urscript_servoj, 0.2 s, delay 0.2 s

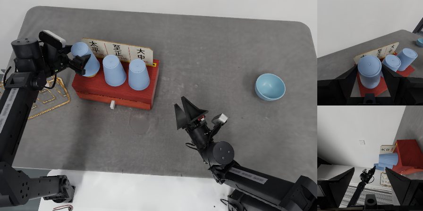R joints 47 72 12 74 11 88, 273 -75 234, 81 56 20, 15 14 -98, 89. L joints 7 83 68 -17 31 19, 435 261 246, 77 -42 -48, -48 -88 0, 61. Camera -1 -8 876, 38 0 -92, 5 -100 2
servoj([0.8119, 1.2534, 0.2127, 1.2922, 0.1838, 1.5361]) # right
rq_move(5) # right
servoj([0.1299, 1.4521, 1.1951, -0.3040, 0.5476, 0.3300]) # left
rq_move(83) # left

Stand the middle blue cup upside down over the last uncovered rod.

rq_move(1) # right
servoj([0.1293, 1.4626, 1.0804, -0.1718, 0.5447, 0.3327]) # left
rq_move(132) # left
